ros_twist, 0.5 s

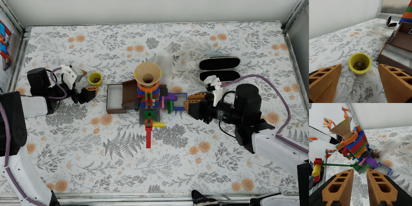R 330 -109 142, 45 84 -30, 71 -54 -45, 25. L 471 246 37, 58 -73 -35, -78 -63 2, 77. Camera 5 -2 845, 42 0 -91, -1 -100 -1

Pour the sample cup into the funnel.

right_twist: {linear: {x: -0.001, y: 0.001, z: 0.001}, angular: {x: 0.00, y: 0.00, z: 0.00}}
right_gripper: {position: 0.026}
left_twist: {linear: {x: 0.009, y: -0.012, z: -0.006}, angular: {x: -0.01, y: 0.00, z: 0.00}}
left_gripper: {position: 0.077}
